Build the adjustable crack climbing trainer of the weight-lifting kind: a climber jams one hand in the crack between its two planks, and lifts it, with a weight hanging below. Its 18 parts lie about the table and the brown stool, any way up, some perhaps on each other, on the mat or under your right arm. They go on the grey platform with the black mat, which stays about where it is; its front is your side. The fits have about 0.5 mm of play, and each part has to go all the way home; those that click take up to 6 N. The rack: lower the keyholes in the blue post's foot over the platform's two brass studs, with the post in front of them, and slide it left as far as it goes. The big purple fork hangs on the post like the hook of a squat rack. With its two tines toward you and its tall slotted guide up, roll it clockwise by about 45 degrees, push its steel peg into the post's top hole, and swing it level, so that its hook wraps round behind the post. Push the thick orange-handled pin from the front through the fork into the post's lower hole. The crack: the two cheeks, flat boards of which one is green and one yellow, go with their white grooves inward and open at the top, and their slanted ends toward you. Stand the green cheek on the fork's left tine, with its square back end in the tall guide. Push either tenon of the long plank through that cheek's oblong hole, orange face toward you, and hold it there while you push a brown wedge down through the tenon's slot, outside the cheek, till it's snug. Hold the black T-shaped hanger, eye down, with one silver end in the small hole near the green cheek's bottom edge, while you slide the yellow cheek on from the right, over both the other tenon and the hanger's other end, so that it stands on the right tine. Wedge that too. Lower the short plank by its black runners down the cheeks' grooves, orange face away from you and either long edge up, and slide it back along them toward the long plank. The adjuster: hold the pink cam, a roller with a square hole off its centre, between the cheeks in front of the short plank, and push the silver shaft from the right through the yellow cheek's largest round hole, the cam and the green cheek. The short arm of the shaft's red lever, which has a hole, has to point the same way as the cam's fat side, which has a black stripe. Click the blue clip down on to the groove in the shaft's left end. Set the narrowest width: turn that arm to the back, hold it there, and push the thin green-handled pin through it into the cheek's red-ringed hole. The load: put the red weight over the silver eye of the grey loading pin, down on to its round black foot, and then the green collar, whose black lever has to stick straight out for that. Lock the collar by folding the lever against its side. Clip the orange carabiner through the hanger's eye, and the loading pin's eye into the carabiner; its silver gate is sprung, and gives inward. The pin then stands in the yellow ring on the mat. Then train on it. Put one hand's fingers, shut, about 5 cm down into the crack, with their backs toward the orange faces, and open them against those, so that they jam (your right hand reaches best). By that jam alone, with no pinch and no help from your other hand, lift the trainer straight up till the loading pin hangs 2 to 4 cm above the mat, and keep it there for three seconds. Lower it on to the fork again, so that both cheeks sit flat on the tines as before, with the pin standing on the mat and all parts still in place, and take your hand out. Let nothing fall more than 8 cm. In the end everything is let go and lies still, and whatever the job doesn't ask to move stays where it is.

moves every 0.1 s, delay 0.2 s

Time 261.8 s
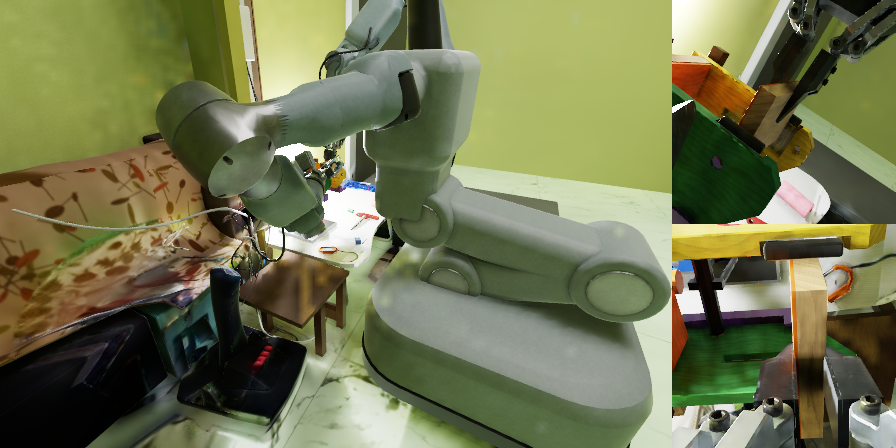C527 R494574499485596477585501448012e561436545 L492564485514492599585450484101e470516339

R500511500
R500513500
R500513500
R501511500
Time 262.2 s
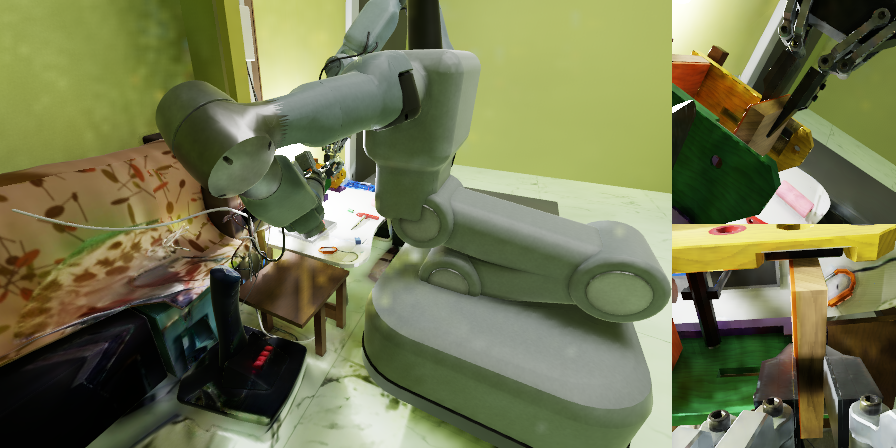C527 R494578499485596477585501448012e558437545 L492564485514492599585450484101e470516339

R501509500
R499505501
R498502501
R496500502501500501490
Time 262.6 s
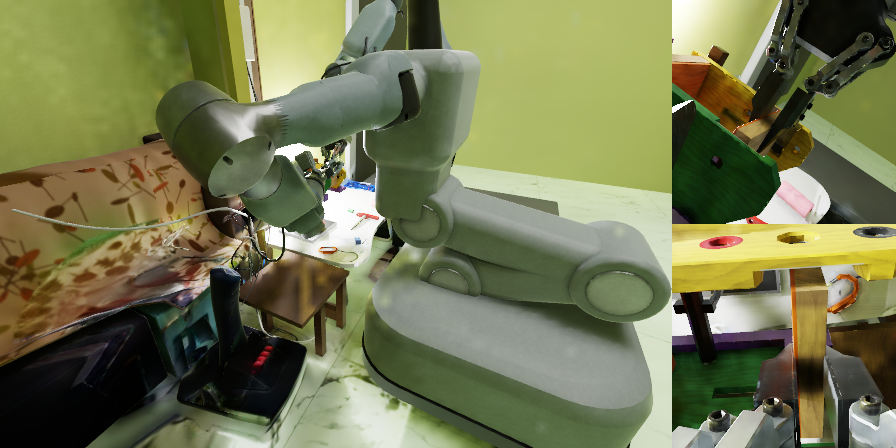C527 R494582499485596477585501448012e554439546 L492564485514492599585450484101e470516339

R496500503
R496500503
R495500503
R494500504
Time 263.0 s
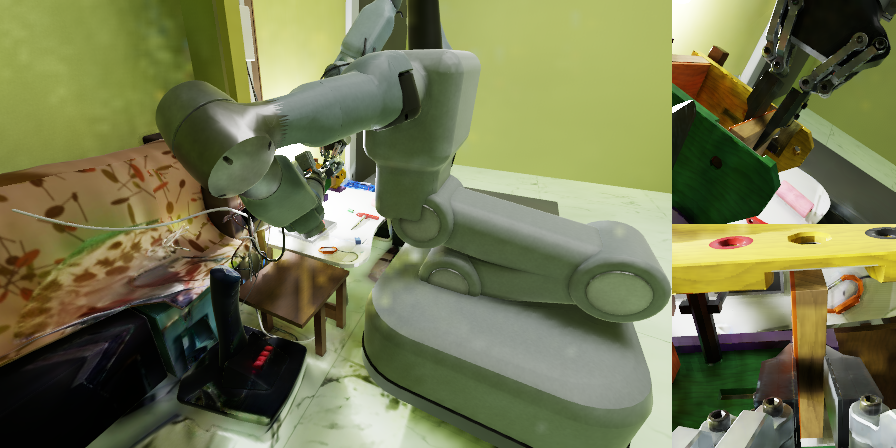C527 R493582499484596478585502448012e553439546 L492564485514492599585450484101e470516339

R493500505
R492500506
R492500505
R492500505
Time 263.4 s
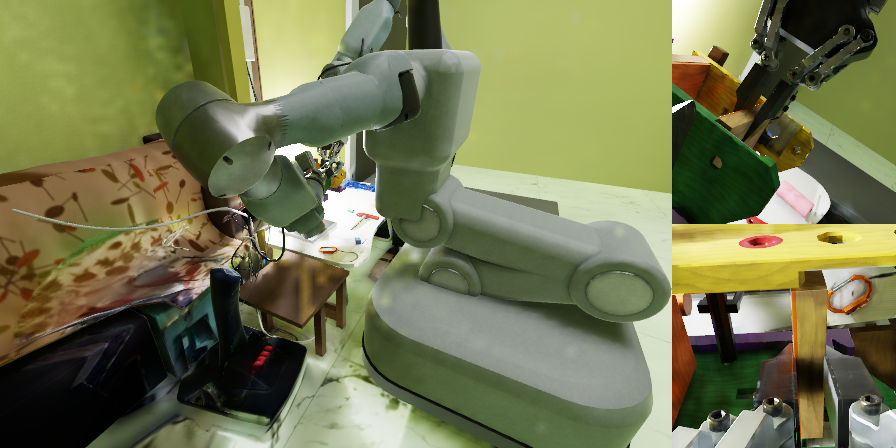C527 R491582501484596478585502448012e553440546 L492564485514492599585450484101e470516339

R493500505
R494500504
R495500503
R495500503
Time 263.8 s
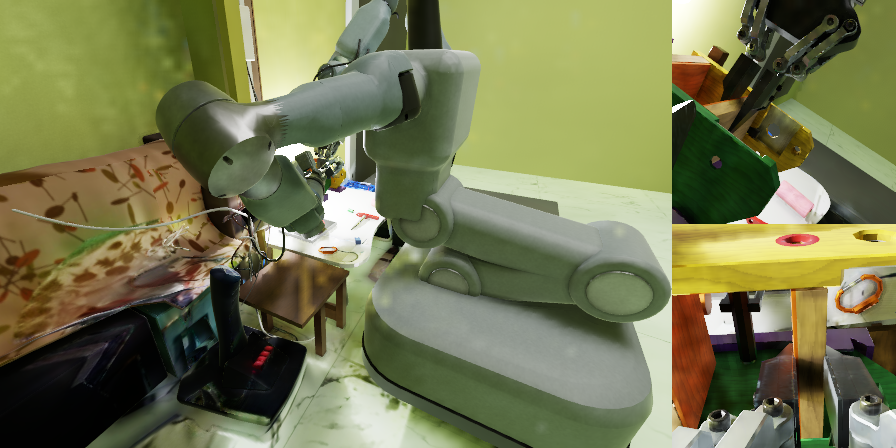C527 R488582503484596478585502448012e551440547 L492564485514492599585450484101e470516339

R495500504
R496500503
R497500502
hold
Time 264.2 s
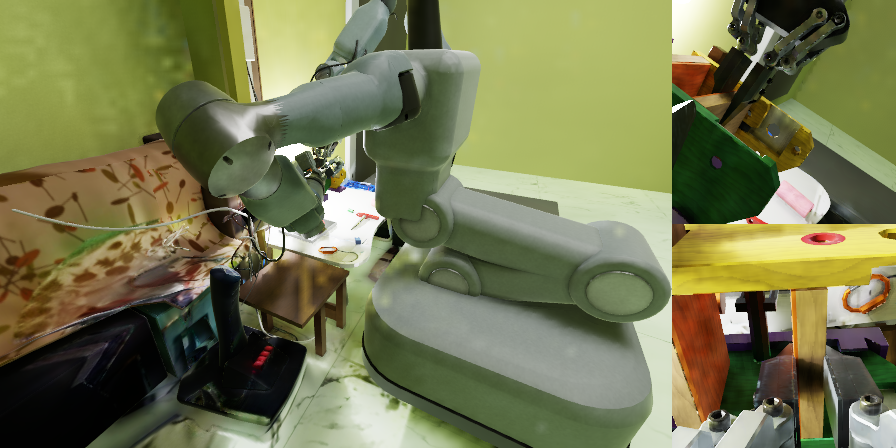C527 R486582504484596478585502448012e551440547 L492564485514492599585450484101e470516339

hold
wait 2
R499500501501500501514
R499500501501500501514
R500500500500500500512
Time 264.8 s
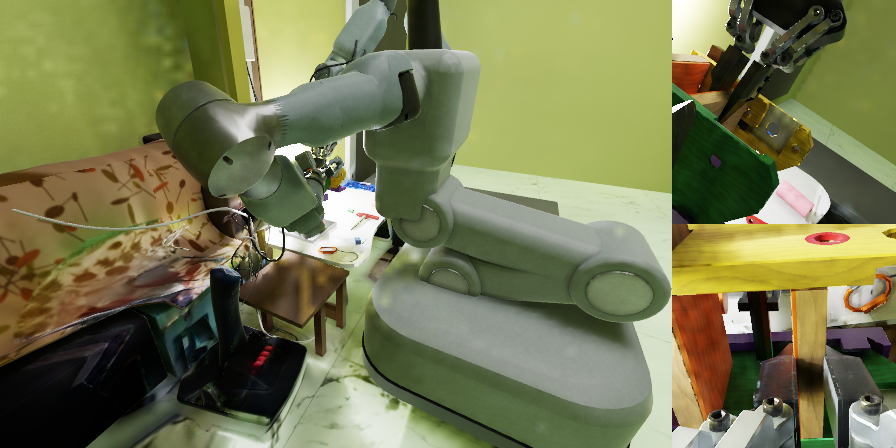C527 R485582504484596478585502448013e550441547 L492564485514492599585450484101e470516339

hold
hold
hold
hold
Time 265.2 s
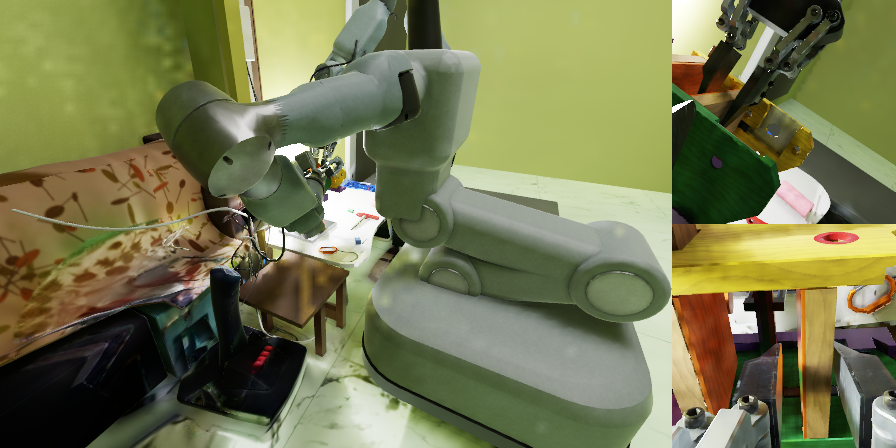C527 R485582504484596478585503448025e551440547 L492564485514492599585450484101e470516339

R502494501
R503488502
R502482504
R503479505
R503477506
R504476506
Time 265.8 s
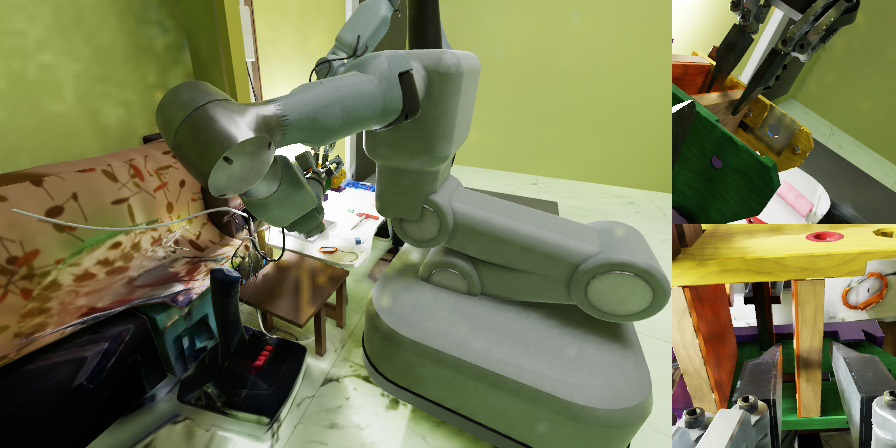C527 R486577505484596478585502448025e556438546 L492564485514492599585450484101e470516339

R512481514500506497526
R519486523499512494526
R517490521499511494518
R518495521499512493500
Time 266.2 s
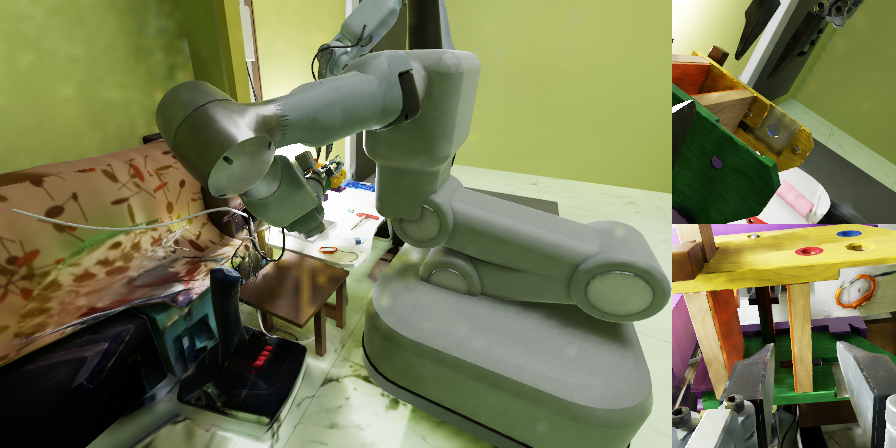C527 R490569510486597478582499443039e565436545 L492564485514492599585450484101e470516339

R521498524499515491500
R514499517499511494500e505493489
R513506516499510494500e496493488
R519515521499513492500
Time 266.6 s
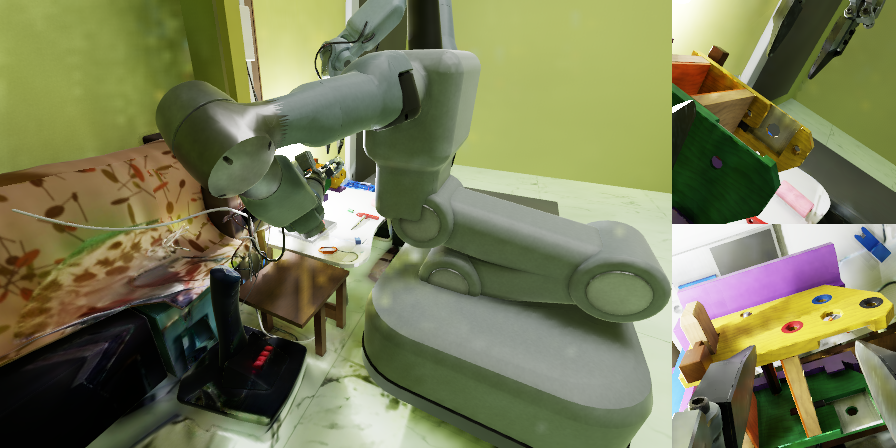C527 R498567518493597479570489430050e571435544 L492564485514492599585450484101e470516339

R514513516499511494500
R513515514499510494500e485498493
R516520517499513492500e477498492
R515517515500510493500
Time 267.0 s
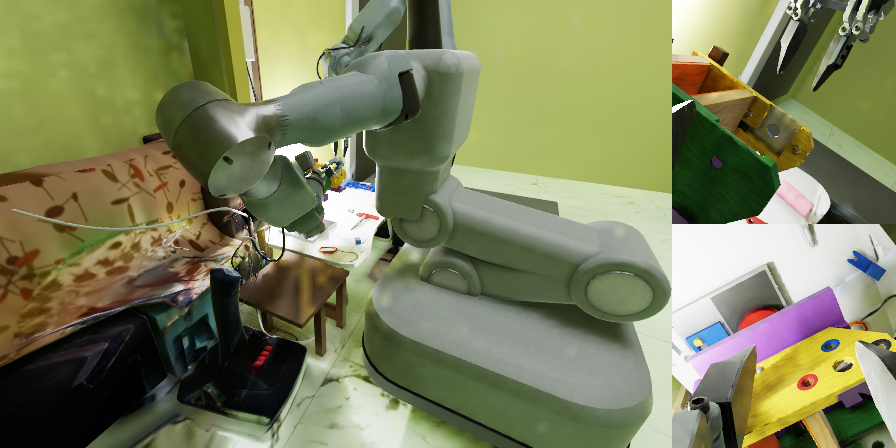C527 R504572524499597478558482420050e568434543 L492564485514492599585450484101e470516339

R513518514499510493500
R515522516499513492500
R514520515499511493500e477505499
R513520513499511493500e475506499
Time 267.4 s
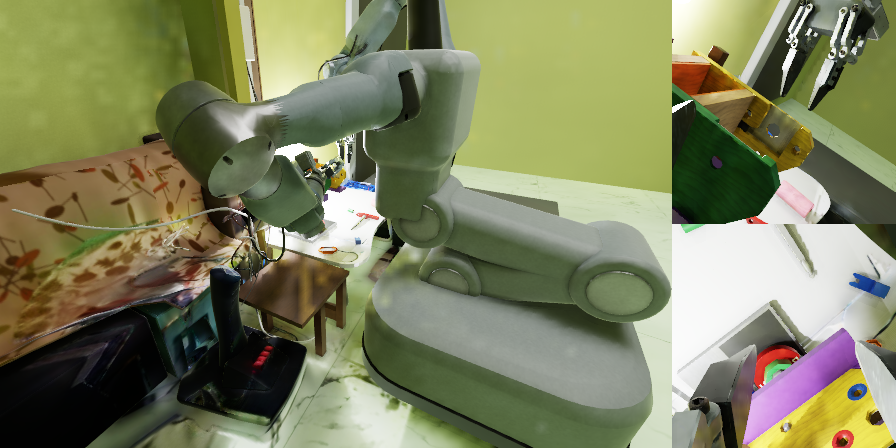C527 R510580530505597476542476412050e561435542 L492564485514492599585450484101e470516339

R515524517499513492500
R515522515499510493500
R514522514499511493500e479513508
R515525515499513492500e474516508
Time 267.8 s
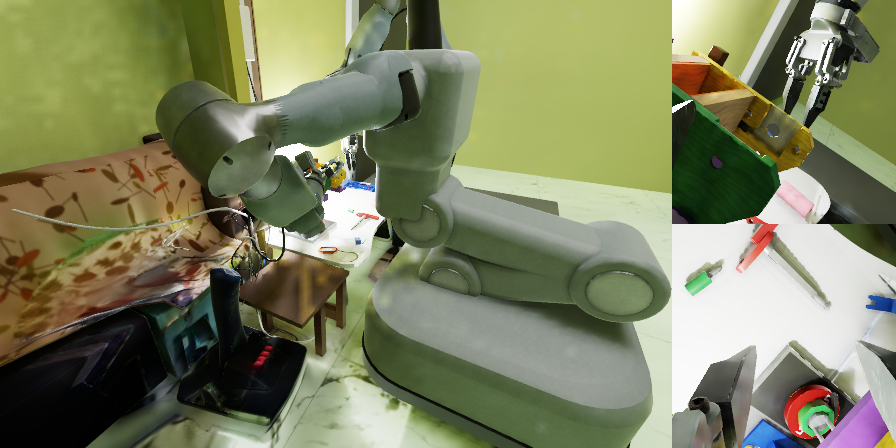C527 R516588536511596473524471407050e552438544 L492564485514492599585450484101e470516339

R514521515500510493500
R514521516499511493500
R515524517499513491500
R514520515499511493500e479518508
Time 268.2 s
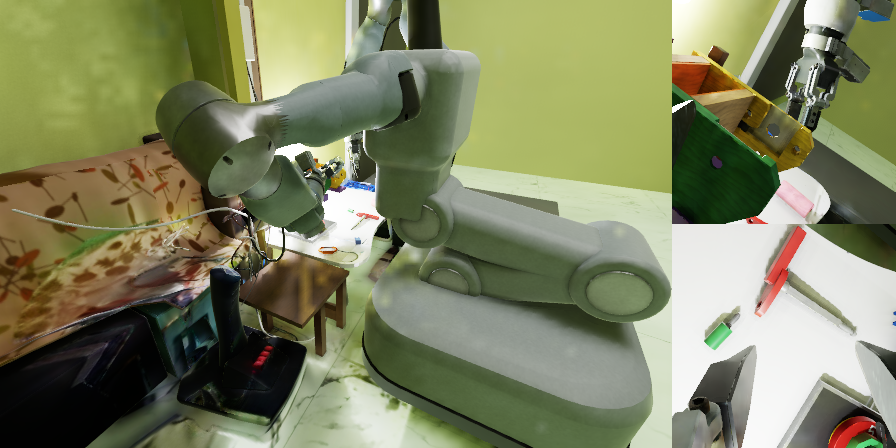C527 R521597541516594469507468405050e544444548 L492564485514492599585450484101e470516339

R513519515499511493500e479518506
R517522519499513491500
R514518516500510493500
R514516516499511493500
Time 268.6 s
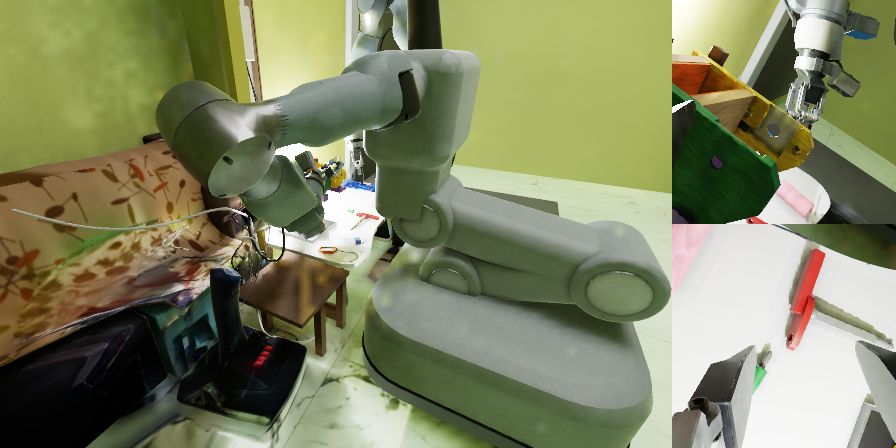C527 R528607548522591464484467407050e536453553 L492564485514492599585450484101e470516339

R517517519499514491500e480525507
R515514516499510494500e478520500
R514513517500509494500
R514513516500511493500
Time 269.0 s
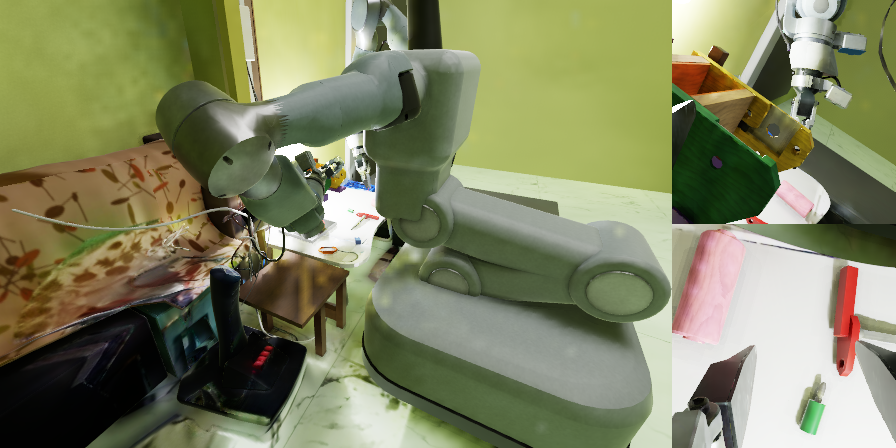C527 R533612553524588459468467411050e531462557 L492564485514492599585450484101e470516339

R515514516500510493500
R507508509499506497500e484516498
R506506508499505497500e482515494
R508506510500505496500
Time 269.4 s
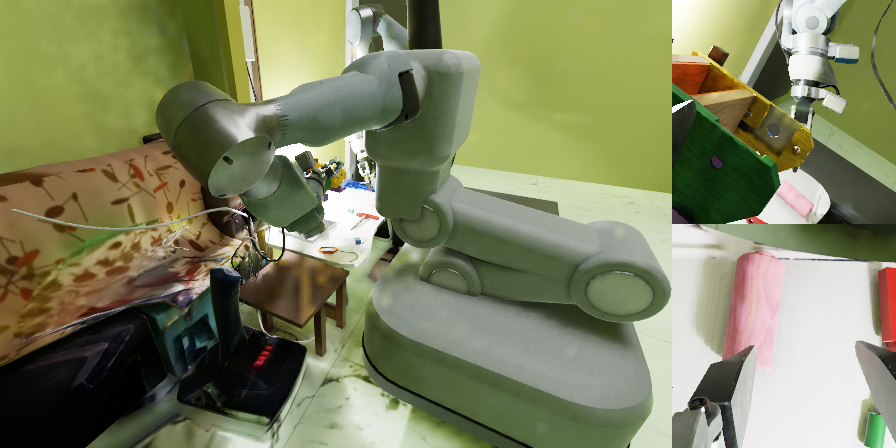C527 R538617559525586455454470417050e527469559 L492564485514492599585450484101e470516339

R508507509500505496500
R505506506500504497500e490513499
R504505505500504498500e488512496
R505504506500503498500
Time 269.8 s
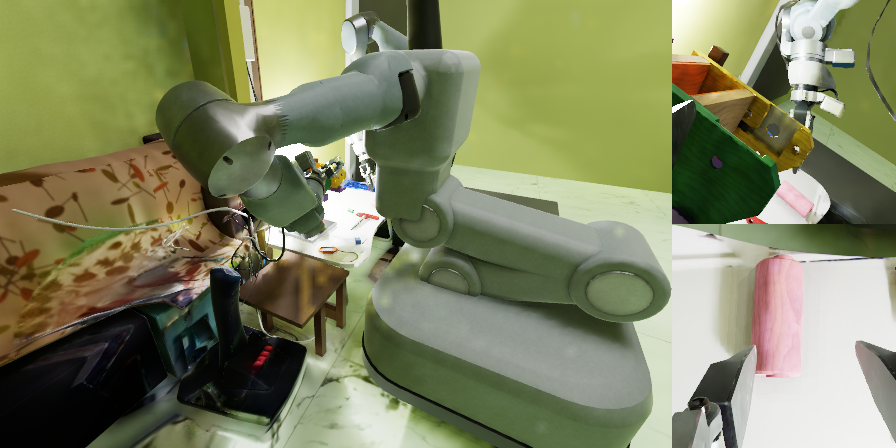C527 R541620562526584452447471420050e523474559 L492564485514492599585450484101e470516339

R505503505500503498500
R503503504500503499500
R503503504500503499500e491510497
R503502503e488510494
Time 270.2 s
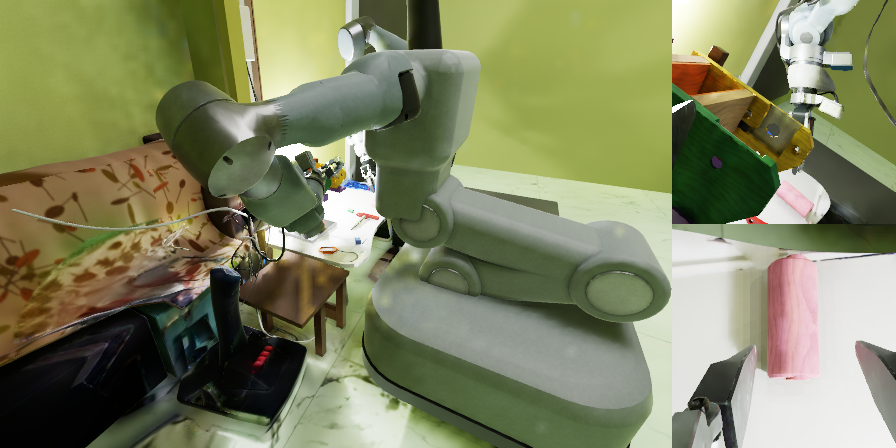C527 R542621564526583451443473423050e520478558 L492564485514492599585450484101e470516339

R502501502
hold
hold
hold
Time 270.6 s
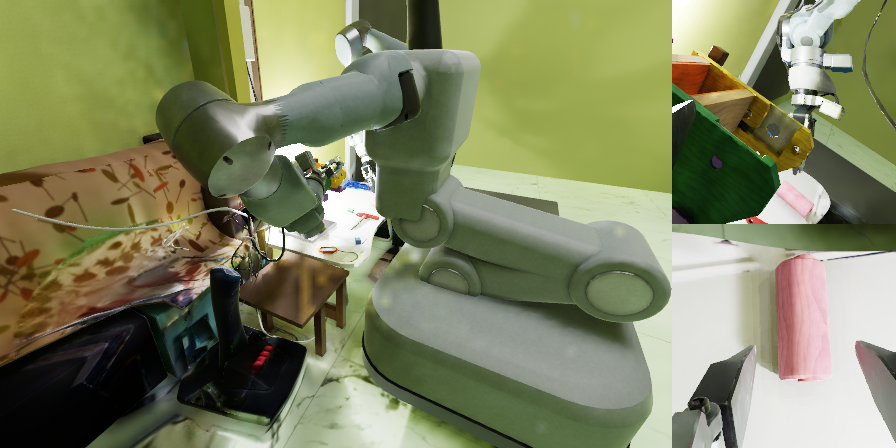C527 R543622564526583451441473424050e517481557 L492564485514492599585450484101e470516339

R503513492500501501500 L506495500502504506460
R507525485501502502500 L513490501504507512460
R509521484 L508492501503505510460
R508514487 L508493502504504511475
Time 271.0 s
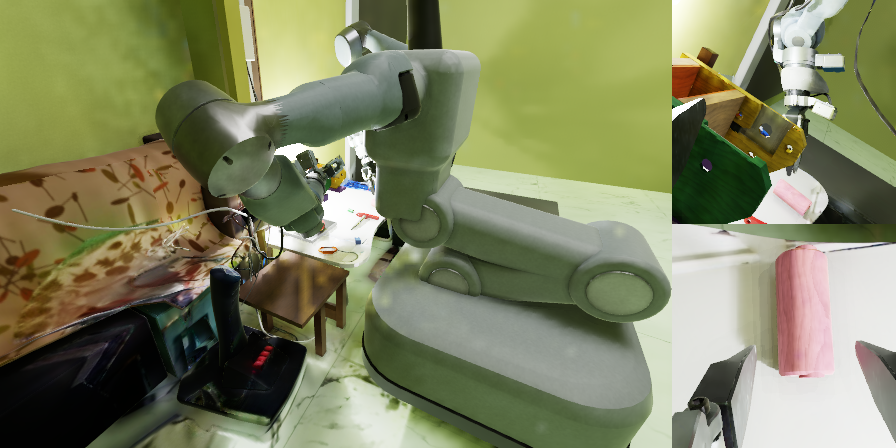C527 R543625563524584452441473424050e517482557 L494563485518491598587456480083e470516339

R505515490 L512491502505507516487
R505512490 L512490503505508517495
R503508493 L510491504505508517500e500504500
R501504497500501501460 L510492505505508517500e499505501
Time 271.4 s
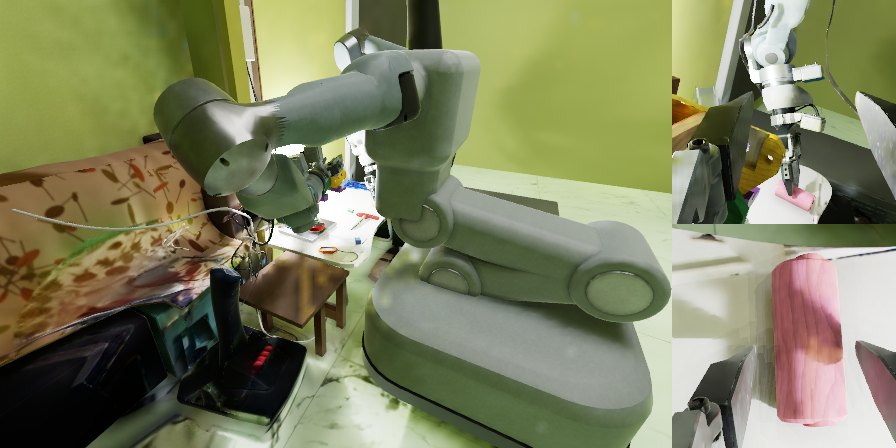C527 R546632559524584451440473424050e516486558 L500559486529490595592475470050e469516339

R501502498500501501460 L509493505505508517500
R501496499500500500461 L508494505505508518500
R500492499500500500468 L507494506506508518500
R500482500500500500467e507482499 L506494506506508517500
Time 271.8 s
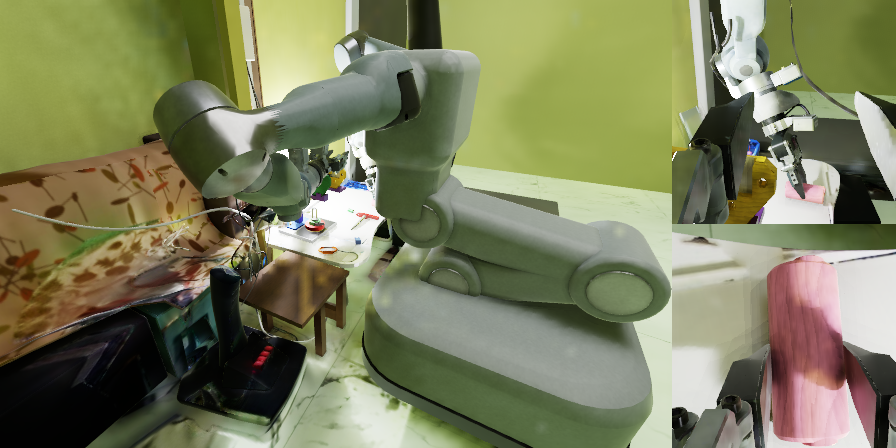C527 R547633558523584451440473425034e517487559 L505556487542492590591500457049e467517341

R501475499500500500467e508476498 L505495507505507517500
R491472494498504505490 L504496506505506516500
R483472488496507509490 L503496506504506514500e495506506
R482475489496508509490 L501497506503505511500e496507505
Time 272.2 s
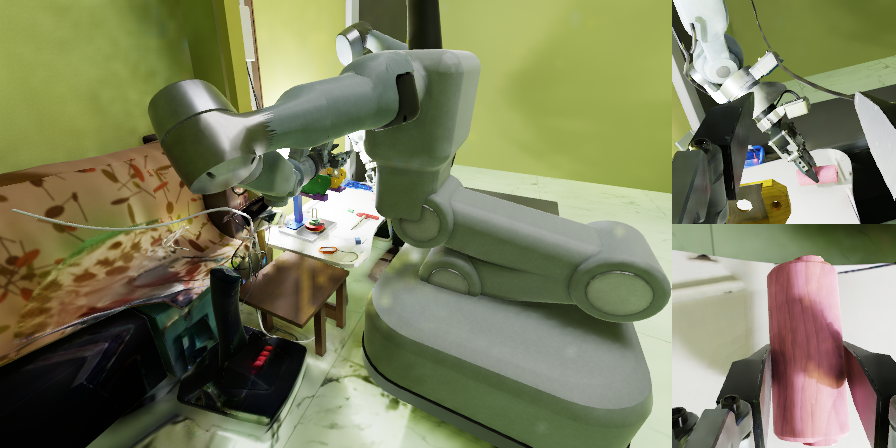C527 R546626557522584451440472425034e519480558 L508554490554497584582525449049e464518344

R482475488496508509490 L501498506504505511500
R481473487496508511490 L502500506504506513500
R482475488497507510490 L501499506503505511500
R482475488496507510490 L500498506503505511500
